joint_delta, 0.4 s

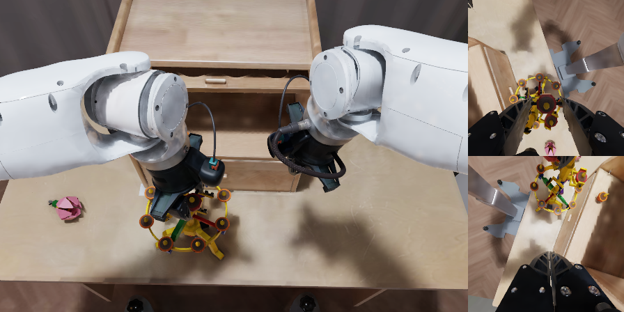R joints 63 -60 -65 -106 61 7 56, 403 -151 302, 6 17 -98, 94 33 11, 0. L joints -26 -57 18 -104 -42 42 -70, 352 25 289, -7 -16 -98, -94 34 1, 49. Camera 94 -45 861, 52 -1 -85, -1 -100 0

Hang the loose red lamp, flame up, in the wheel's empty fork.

L532459506551506485516457
